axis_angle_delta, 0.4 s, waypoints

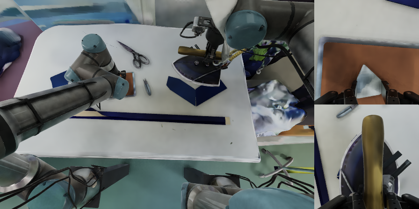R 550 -203 229, 0 -1 -100, 98 -18 0, 34. L 518 230 20, 0 0 -100, -24 97 0, 45. Camera 158 -28 746, 32 3 -95, 6 -100 -2

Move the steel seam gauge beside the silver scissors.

right position: 0.0 0.0 0.1; rotation: 0.85 0.40 0.34 0.3; gripper: 0.0
left position: 4.8 2.6 5.2; rotation: 0.00 0.48 -0.88 0.2; gripper: 0.4
